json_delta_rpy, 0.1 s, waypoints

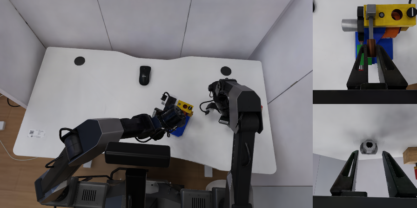R 349 -376 40, -25 -54 -81, 91 -42 0, 38. L 323 -74 157, 61 -24 -75, -35 -94 2, 14. Camera 40 -35 947, 37 2 -93, 9 -100 1

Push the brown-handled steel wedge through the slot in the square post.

{"right": {"position": {"x": -0.4, "y": 0.1, "z": 0.6}, "rotation": {"roll": 0.1, "pitch": -0.1, "yaw": 0.0}}, "left": {"position": {"x": 14.0, "y": -5.6, "z": -1.0}, "rotation": {"roll": 0.3, "pitch": 0.1, "yaw": -0.2}, "grip": 0.00}}
